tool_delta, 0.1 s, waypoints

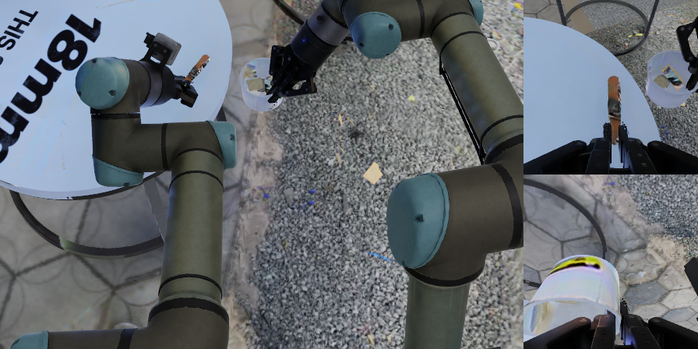R 23 1153 639, -54 76 -38, 54 -3 -84, 7. L -152 1091 630, 28 83 48, 84 3 -54, 10. Camera 1655, 0 93 38, 100 0 0

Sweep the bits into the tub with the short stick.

R477500473499501501493 L488490492505500495490
